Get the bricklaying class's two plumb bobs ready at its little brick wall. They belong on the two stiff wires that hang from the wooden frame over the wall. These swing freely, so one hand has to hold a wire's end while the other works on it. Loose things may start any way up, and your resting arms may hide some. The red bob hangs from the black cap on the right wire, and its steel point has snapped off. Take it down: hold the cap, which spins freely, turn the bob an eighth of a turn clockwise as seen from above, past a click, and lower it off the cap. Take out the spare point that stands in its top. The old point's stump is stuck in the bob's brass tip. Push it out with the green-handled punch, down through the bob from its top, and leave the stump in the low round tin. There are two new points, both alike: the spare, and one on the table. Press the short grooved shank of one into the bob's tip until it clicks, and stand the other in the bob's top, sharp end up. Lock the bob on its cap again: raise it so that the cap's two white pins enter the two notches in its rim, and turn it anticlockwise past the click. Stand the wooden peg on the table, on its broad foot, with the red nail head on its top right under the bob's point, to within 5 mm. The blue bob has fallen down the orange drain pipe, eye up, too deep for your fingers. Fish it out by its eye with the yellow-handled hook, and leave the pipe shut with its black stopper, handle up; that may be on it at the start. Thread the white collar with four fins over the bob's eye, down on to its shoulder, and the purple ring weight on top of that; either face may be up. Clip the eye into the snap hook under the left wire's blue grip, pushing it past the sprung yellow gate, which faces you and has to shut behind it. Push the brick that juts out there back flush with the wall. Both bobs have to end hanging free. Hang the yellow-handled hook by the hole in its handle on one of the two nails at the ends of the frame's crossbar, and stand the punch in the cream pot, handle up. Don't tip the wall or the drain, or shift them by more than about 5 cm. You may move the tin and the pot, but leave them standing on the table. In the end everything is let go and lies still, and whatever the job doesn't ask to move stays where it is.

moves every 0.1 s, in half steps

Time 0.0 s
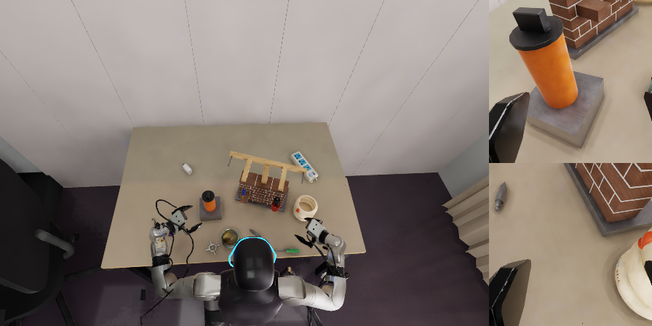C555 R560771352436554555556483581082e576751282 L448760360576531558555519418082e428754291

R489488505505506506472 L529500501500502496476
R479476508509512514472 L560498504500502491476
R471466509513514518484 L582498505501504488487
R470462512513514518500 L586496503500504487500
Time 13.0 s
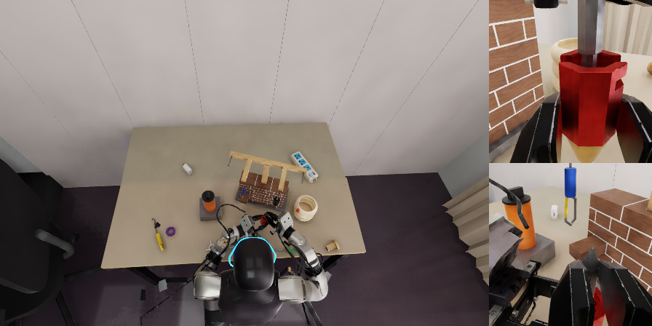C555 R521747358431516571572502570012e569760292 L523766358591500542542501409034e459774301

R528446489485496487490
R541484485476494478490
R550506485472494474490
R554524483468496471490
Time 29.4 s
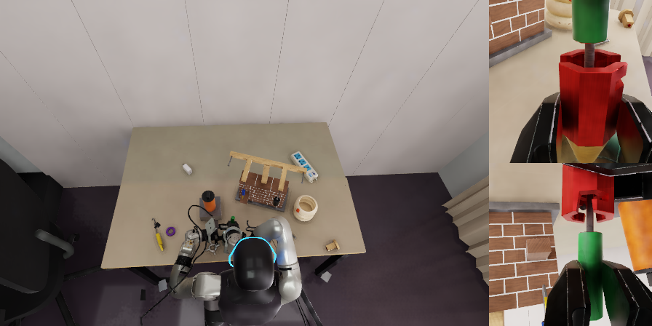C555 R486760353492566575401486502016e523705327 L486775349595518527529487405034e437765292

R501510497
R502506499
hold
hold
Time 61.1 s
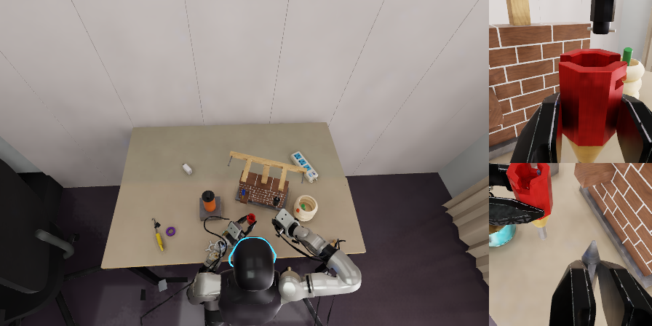C555 R528753352442561555564492577012e578711292 L508760357573489567568499426034e454775287

R442436513521496525490
R436440511524494526490
R434440510525494528490
R439448507521496525490
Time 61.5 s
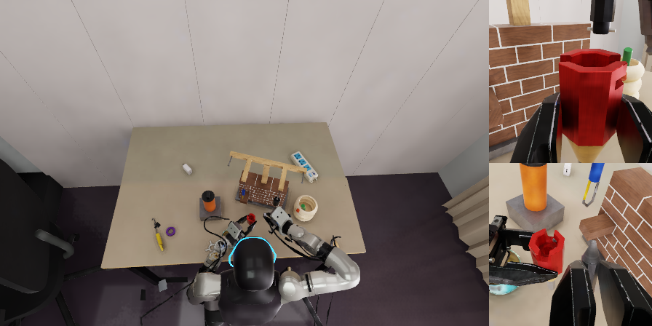C555 R519744354435546560564491577011e578709294 L508760357573489567568499426034e454775287

R446454504518496524490
R449462500517496521490
R455466499516496519490e495508527
R462470499513496518490e496512524
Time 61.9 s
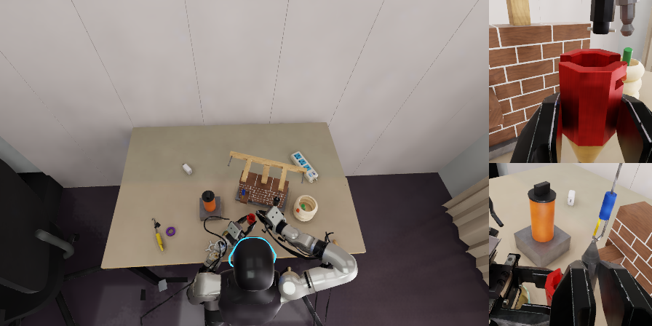C555 R511740355429533563565493576011e576709300 L508760357573489567568499426034e454775287

R468468498514496515490
R468474498516494510490
R476492496511496508490
R480502496508496507490
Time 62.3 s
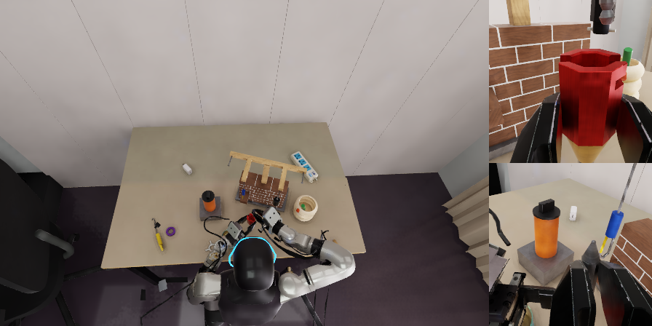C555 R507737356427525564564492576011e576710303 L508760357573489567568499426034e454775287

R483504497508498507490
R483506497508498507490
R485504496508496507490
R489500496504496505490
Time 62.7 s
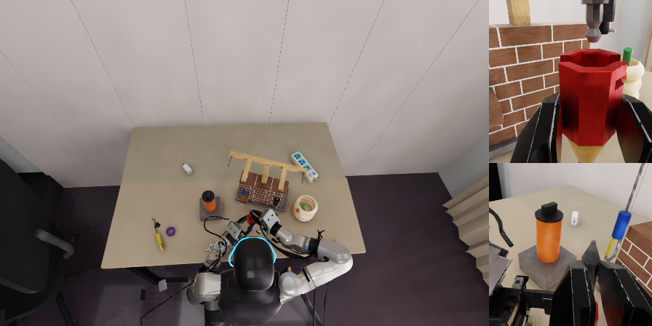C555 R505740356426521564564492576011e575712306 L508760357573489567568499426034e454775287

R494496496
R494496496
R494496496
R494496496
R493494495
R495494494
R496496497
R497496499
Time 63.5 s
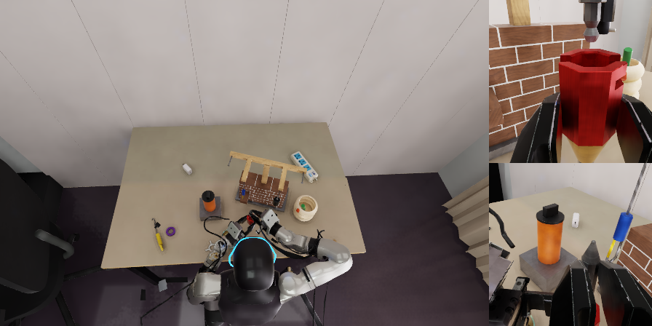C555 R505739355426520564564492577011e575712306 L508760357573489567568499426034e454775287

hold
hold
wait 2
R498510496502500499490
R498518496504500498490
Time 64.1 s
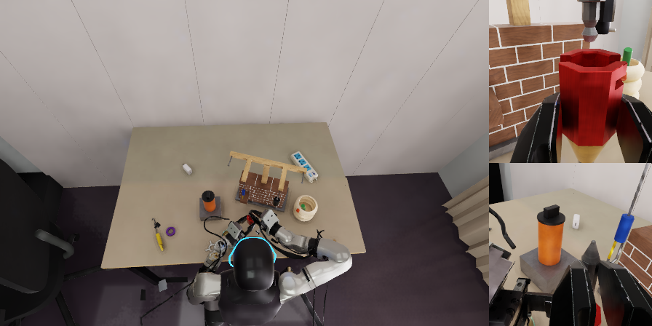C555 R504739355425519564563491577011e575712307 L508760357573489567568499426034e454775287

R501522497
R502522499
R503520501
R504522503
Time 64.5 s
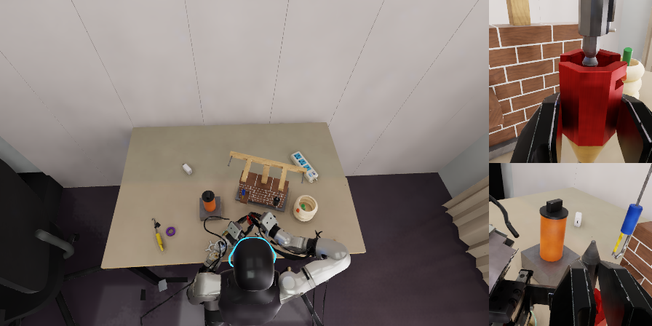C555 R504743355425519563563490577011e574715308 L508760357573489567568499426034e454775287

R505520502
R505520502
R504518503
R504520503
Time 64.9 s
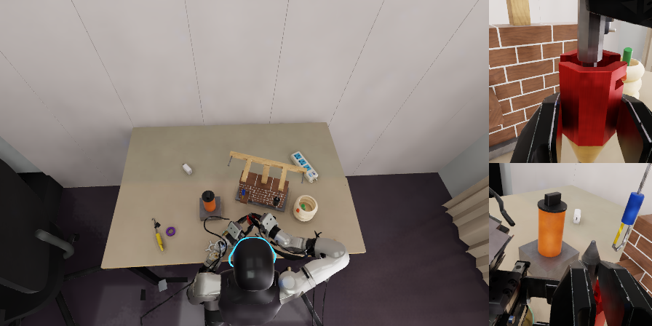C555 R504746355425518564563490577011e574716310 L508760357573489568568500427034e454775287

R504520503
R504522500
R504518500
R504514498 L502496499
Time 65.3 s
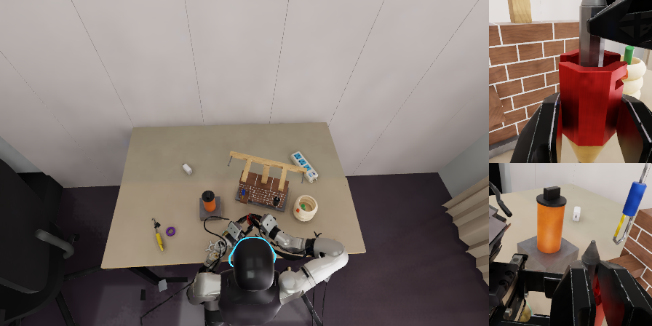C555 R505749355425518564563490577012e574718311 L508760357573490568568500427034e454775287

R502506499
R502506499
R502504499
R502504499
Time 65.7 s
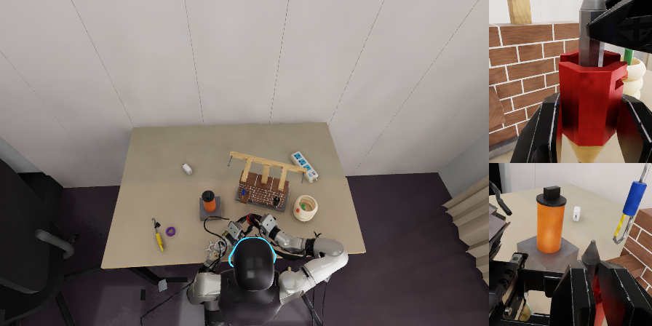C555 R505749355425518564563490577012e574718311 L508760357573490568568500427034e454775287

R502504499
hold
hold
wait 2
R500500500500500500517
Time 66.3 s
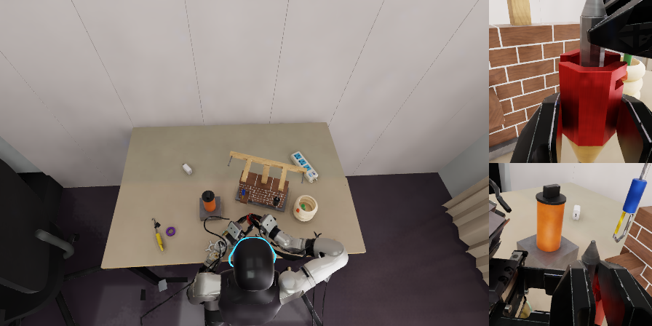C555 R505749355426519564563490577012e574718311 L508760357573489568568500427034e454775287

R500500500500500500517
R500500500500500500513
hold
hold
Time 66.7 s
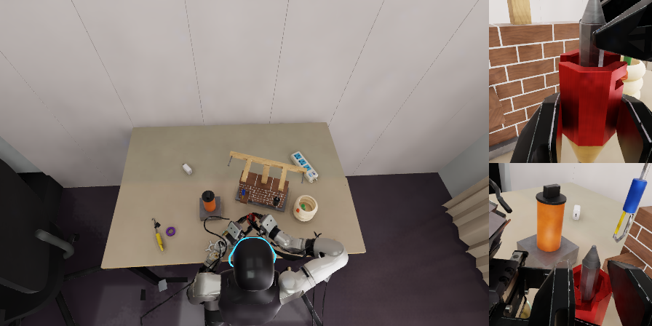C555 R505749355425519564563490577027e574718310 L508760357573489568568500427034e454775287

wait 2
R523494484
R548490466
R536492469
R537496484501496506522 L515506508499510503490
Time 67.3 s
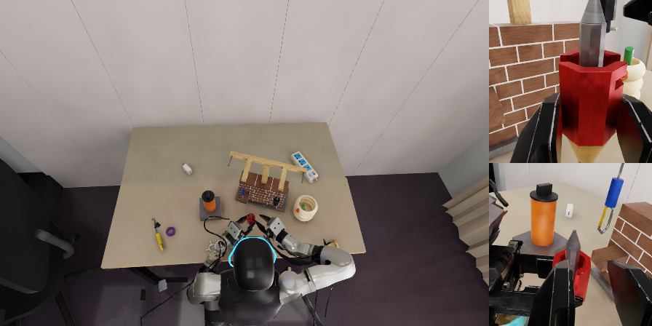C555 R512747352427518566565489575027e578716302 L508760357573489568568500427034e454775287

R553498503502496513522 L530514517499518503490
R574494515504500513512 L536524520497522504490
R573490518502500514500 L536530520495524504490
R577490523502502514500 L536528520495526504490
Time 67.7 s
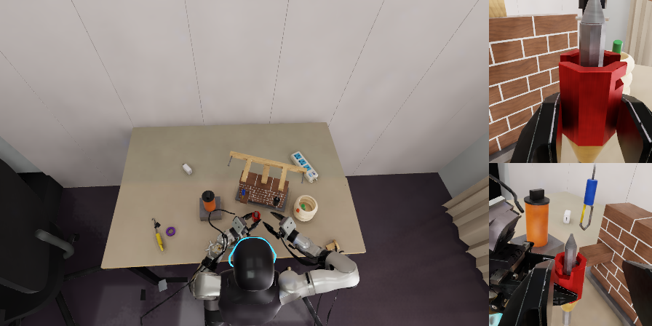C555 R523746354424512564564493577049e579716296 L515763361582492556557502418034e456774296

R579490526501504515500 L536526520495524504490
R575492537503506516500 L535526521495524504490
R573492549504506518500 L535526521495524504490
R571494555506506517500 L535526521497524504490
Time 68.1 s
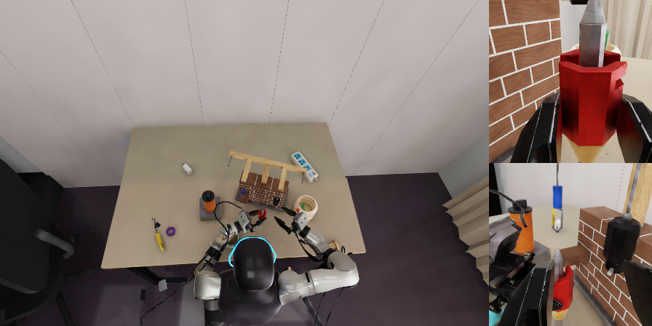C555 R534746359423504564564498577049e579717297 L522767365590495543543502410034e459772305

R550494540505506511500 L519518513496514502490
R530494521504506505500 L525516515496512502490
R512494507 L531512518498512501490
R506496504 L536512520498514501490
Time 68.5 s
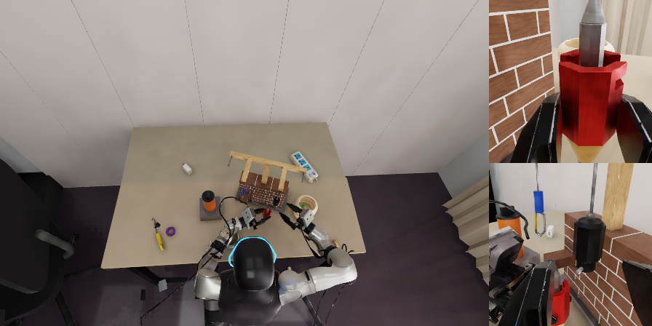C555 R539745363424500565565499576049e579718299 L527770367594497535535501406034e463770311

R506498504 L523512516499510503490
R506498504 L519508511
R506498504 L518502509
R504498503 L520496508
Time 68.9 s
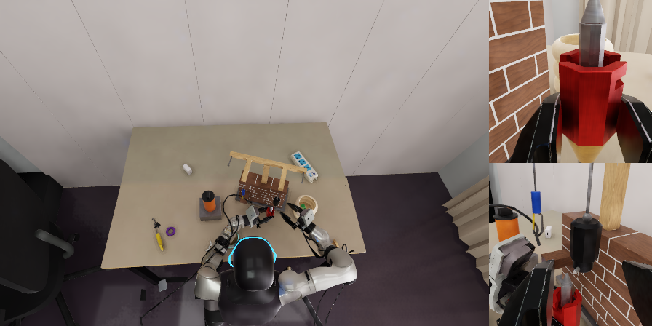C555 R539745363425500566566499575049e579718299 L531771369595498531531500405034e467768314

L516496510
L516494510
L516496510
L515494508
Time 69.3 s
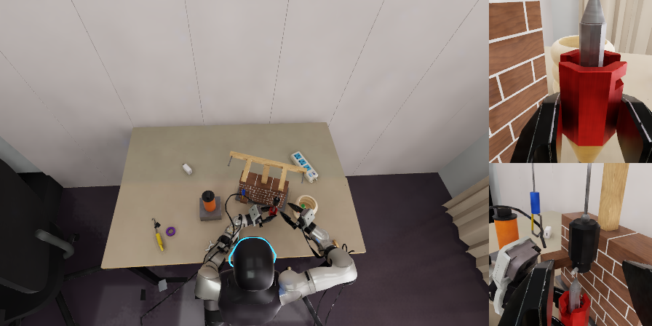C555 R540745363425500566566499575049e579718299 L534771370595498531531500405034e469767316

L511496508
L505494506
L503494505
L500492504
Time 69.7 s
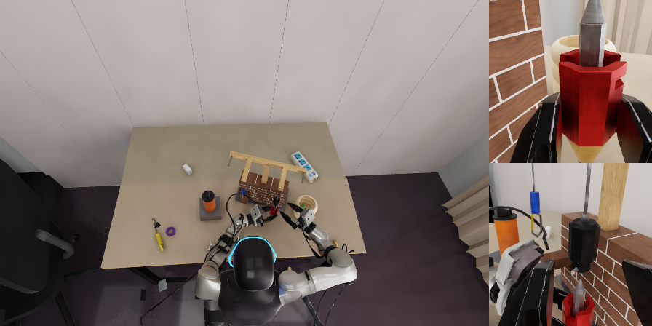C555 R540745363425500566566499575049e579718299 L535772370595498531531500405034e470766316

L500492504
L500492504
L500494504
L499496503
hold
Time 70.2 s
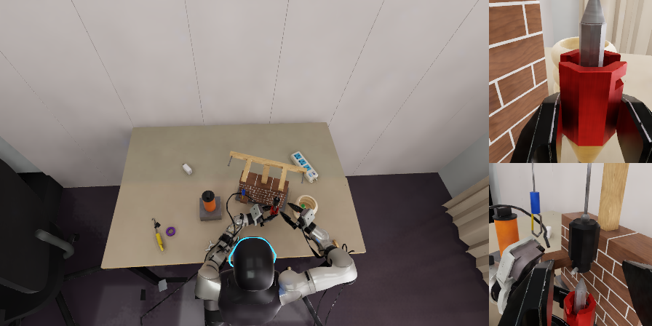C555 R540745363425500566566499575049e579719300 L535771370595498531531501405034e470766317

hold
R483500515 L498492501499506498490
R467500529 L496488502500510500490
R472500525 L496490500500510500490
R477498522 L494488501
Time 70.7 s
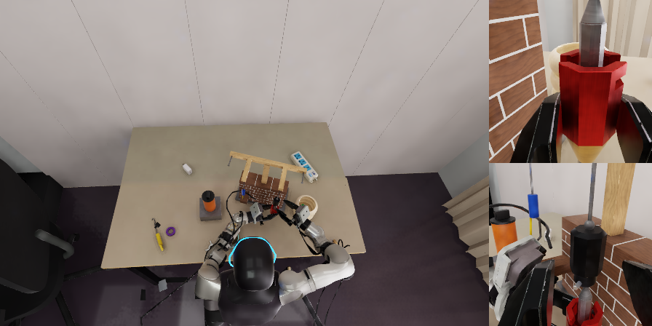C555 R535745367425499566566500575049e578719303 L535769371596497527527502404034e470765318

R477498522 L496484500
R475498521 L498480501
R480496518 L498480501
R490496511 L496490502
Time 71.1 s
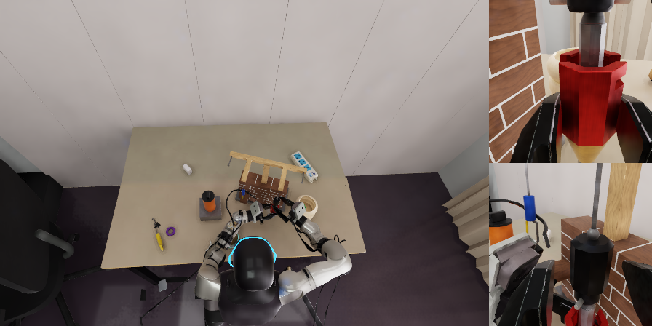C555 R532745370425500566566500575049e577720306 L535766370597498526526502403034e469765319

R493496508 L496488502
R494496505 L498486501
R491496504 L497484504
R494496505 L497482504
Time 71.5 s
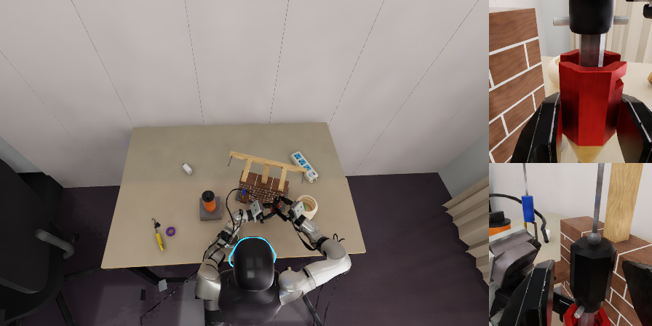C555 R531745371425500567567500575049e576720307 L535764370597498526526502403034e469765319

R494496505 L497482504
R495496504 L496488502
R496496502502500499460 L496494502
R496494502502500499460 L496498502
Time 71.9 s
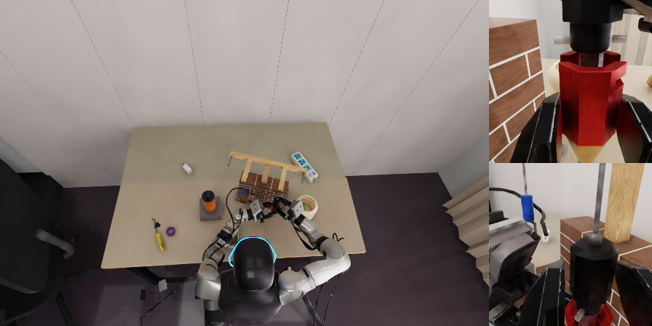C555 R530746372425500567567500575031e576720308 L535762370597498526526502403034e468764319

R496494500502500499465 L495498503
R496494500502498499473 L495500504
R498494501502500499473 L497500504
R498496501502500499473
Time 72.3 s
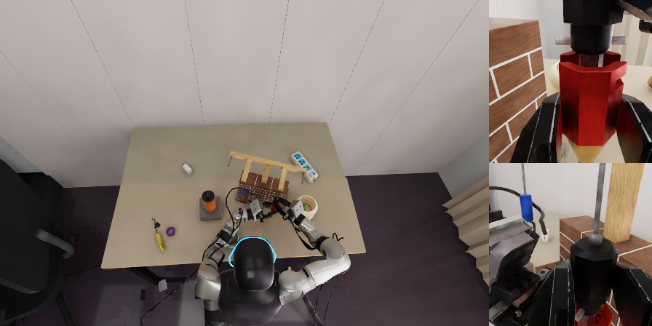C555 R530746372426501567567500574028e576720308 L535762370596498526526502404034e468764319

R497496499
R500496500
R499496498
R500496500
R500496500
R500496500
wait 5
L498496501500502500490
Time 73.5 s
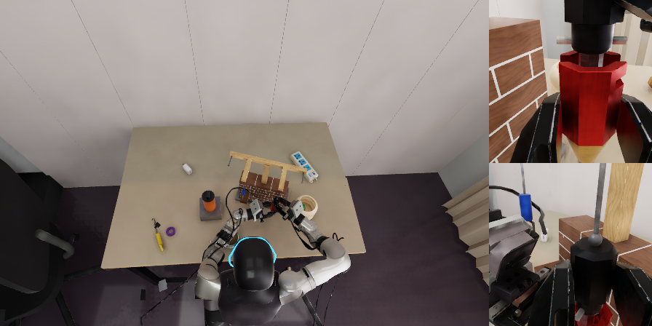C555 R530746372426501567567499574027e576720308 L535762371596498526526501404034e468764319

L497492499499506498490
L497486499499506498490
L497484499
L498484501
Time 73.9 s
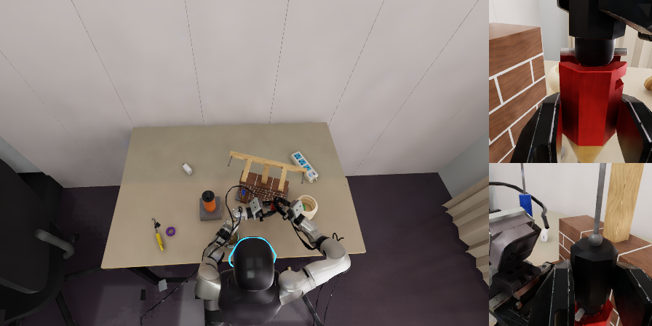C555 R530746372426501567567499574027e576720308 L535760371597498524524500403034e468763320

L499480498
L498476501
L498478501
L498486501
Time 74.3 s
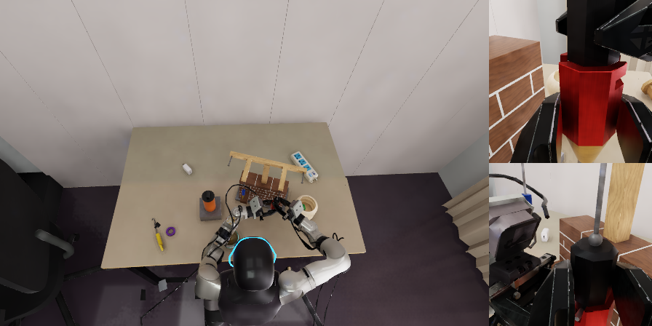C555 R530746372426501567567499574027e576720308 L535757370597498523523500403034e467763321

L498492501
R501498502501504502490 L498492501502498499490
R501498502501506502490 L499492503502496499490
R501498502500508500490 L499492503502494499490
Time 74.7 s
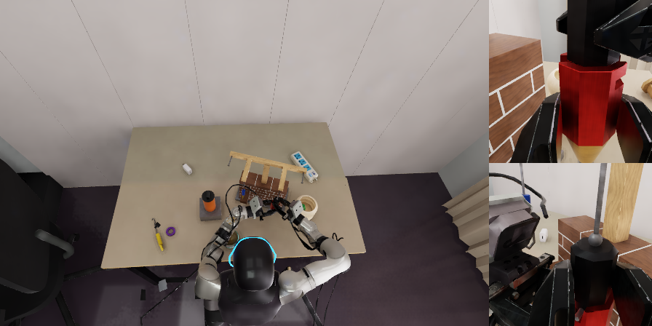C555 R530746372427501568568499573027e576720308 L534757370597499524524500403034e467763321

R500498500500512500490 L499492503504492498490
R502500499500518500490 L501492502504490498490
R503500501501526502490 L499494503504484498490
R503498501501530502490 L501494502502482499490
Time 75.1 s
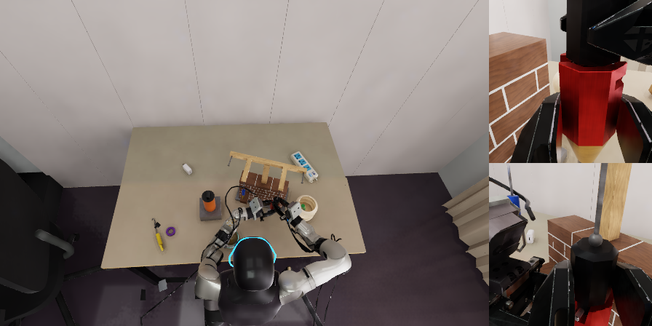C555 R530746372434501575575500566027e576720307 L534757371596499529529500404034e467764319

R504498500500534500490 L501494502502480499490
R504500498500534500490 L502494504502480499490
R504500500500534500490e502510499 L502494504502480499490
R504500500502534499490e500512504 L500494504502480499490
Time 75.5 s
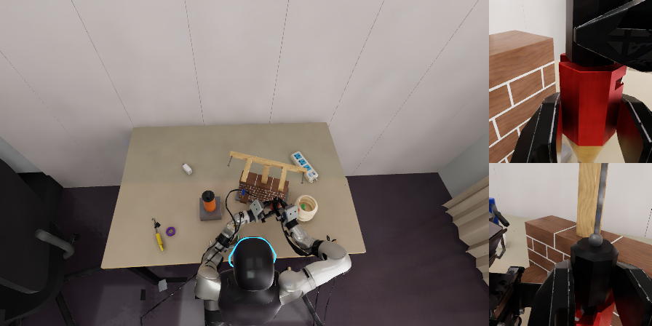C555 R531746372453501588588500547027e576720307 L534757371591499541541499409034e467767316

R503498501502534499490 L500494504502480499490
R503498501502536499490 L499494503503480501490
R502498499502522499490 L499494503503486501490
R502498499501510497490 L501494502504492498490
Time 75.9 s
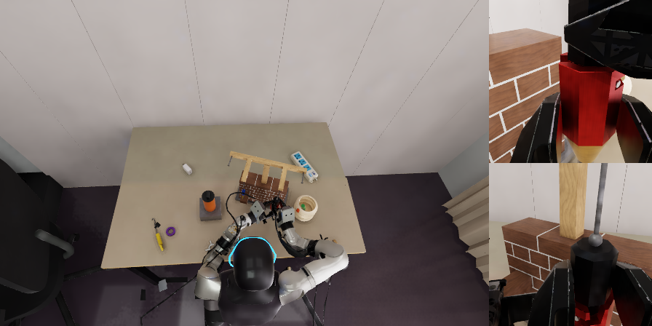C555 R531746373469501595595500531027e575721309 L534757371588500548548499412034e468768314

L503494501
L501494502
L501494502
L501494502
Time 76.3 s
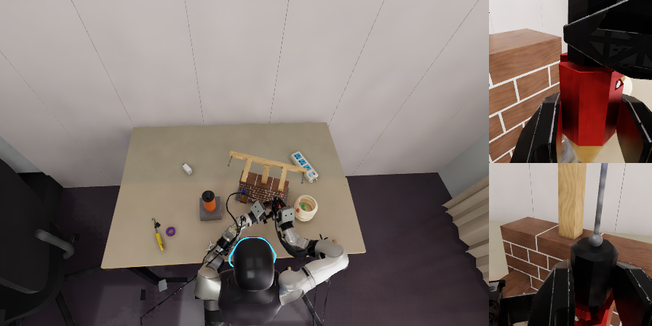C555 R531746373469501595595500531027e575721309 L534757371587499549549500413034e468768314

L501494502
L500494500
L498494501
L498496501
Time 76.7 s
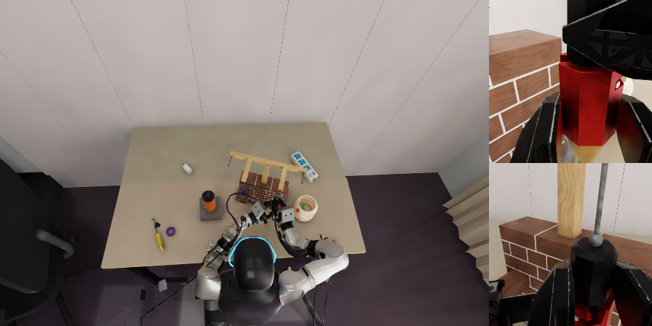C555 R531746373470501595595499530027e575721309 L534757371587499550550500413034e468768314

L498496501
L500496500
L500496500
L500496500
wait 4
R499500498500500500523 L500496500500500500525
R499500498500500500523 L500496500500500500525
R500508500497502499518 L503510496495502504520
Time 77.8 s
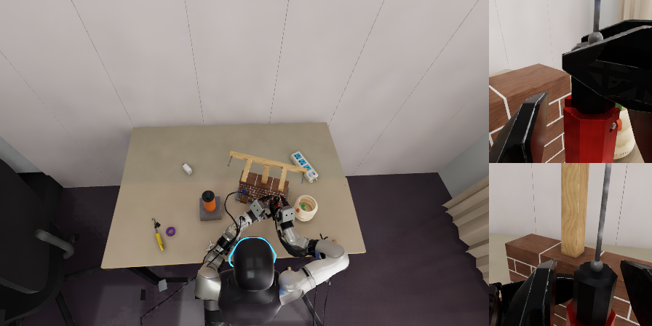C555 R531741373469494595595500532047e575721309 L533750372585490552552504415056e468768315

R504534500488502494500 L506552495484504512500
R504530500489502496500 L506540495489504510500
R504522500492502497500 L503526496492502506500
R502512499 L501514497495502504500
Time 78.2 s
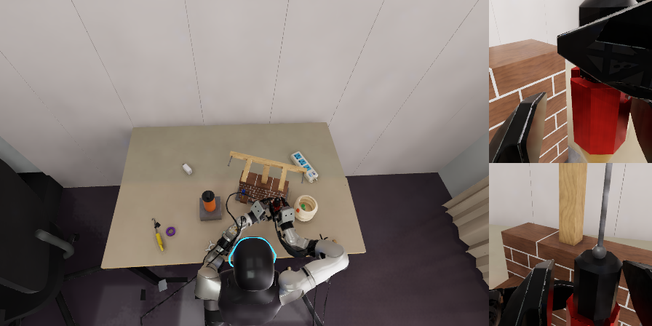C555 R531744373469499595595499531049e576721309 L534755372586497551551501414057e467768314

R508510470 L474508484
R514510442 L449502472
R513504430 L441496464
R486522447504496503460 L440492467499502507524
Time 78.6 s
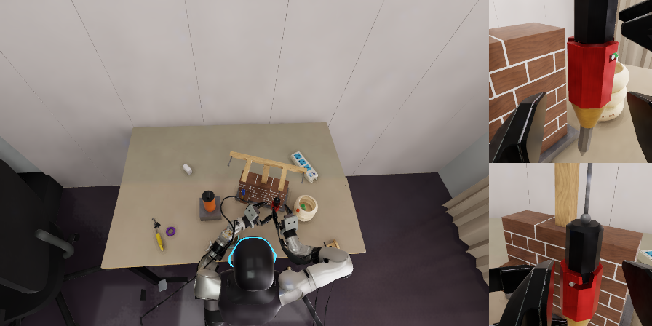C555 R534746365471501596596499529049e578721304 L527758368586499550550500414057e462770310

R466546466504498505460 L436496469495504513524
R455560475507498505465 L430500469493506519513
R476534487508502503484 L452498479494504512500
R473528495511506504500 L447490488493502512500
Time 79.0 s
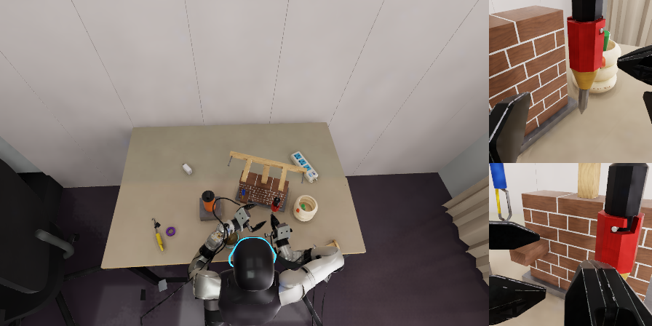C555 R528757360471499596596501529000e574733311 L516758362588510547547502412081e452769307

R465538501510512502500 L436486491491500518500
R450554502510512502500 L420486494489500523500
R474532506511512499500e471568500 L445486496494500514500
R471522518513516498500e467568496 L444482503491498513500
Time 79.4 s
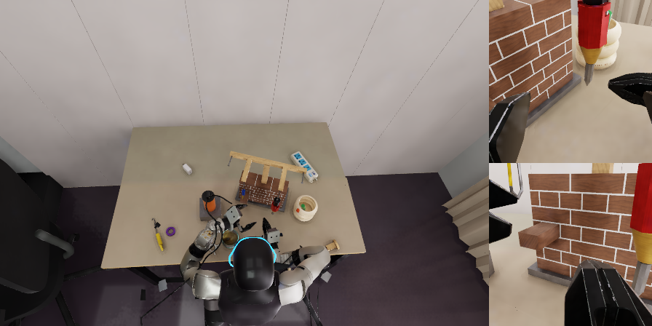C555 R520767360478496597597502522000e566746315 L505756360586523545545503411081e444764308

R457518532515520499500 L433476508491496518500
R439522540515524499500 L417472511489494523500
R470516530510520497500 L442480508491494513500
R471510532507516497500e454542491 L443480514491494513500
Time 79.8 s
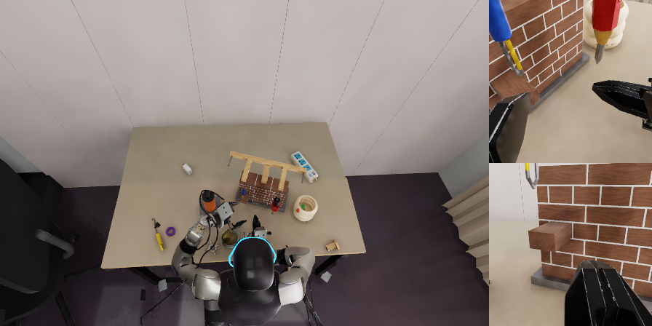C555 R511771365489490599599501511000e555756317 L495753361583536544545503411081e438756311

R459508540507514497500e444542489 L434478521490492516500
R437506548510512497500 L419472526490490520500
R462498541510510497500 L441480520490492511500
R473498535505504497500 L439480525488490512500
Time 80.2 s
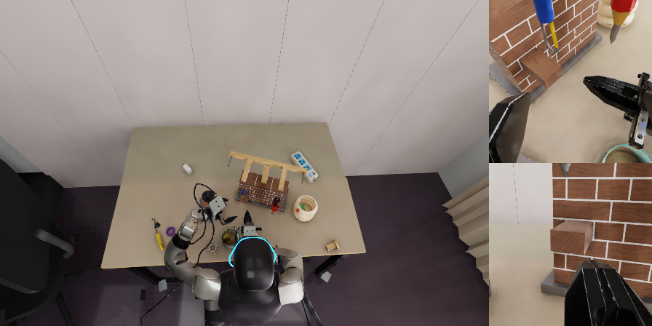C555 R503773372495487599600499505000e544762316 L485750364577547543547503412081e433747313

R472494538 L430478529488490517500
R460496541503496501500 L419480535486488522500
R479496535e469504500 L418488542484486523500
R496494529e486502498 L418492546484486523500
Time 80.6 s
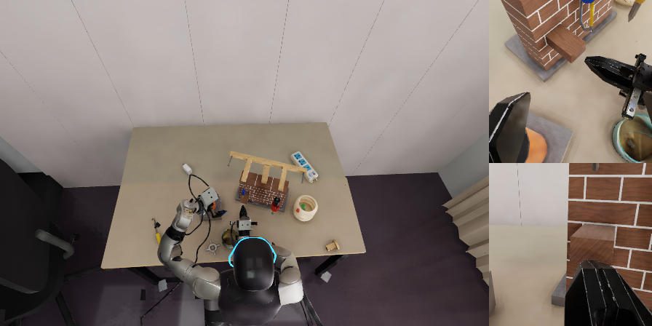C555 R498773377494487599600499506000e538762317 L475746368570559541549502413081e431737314

R501490521 L422498544485486520500
R499490525 L422510546484484521500
R500490531 L425516547482482522500
R502490532 L431516546484482521500
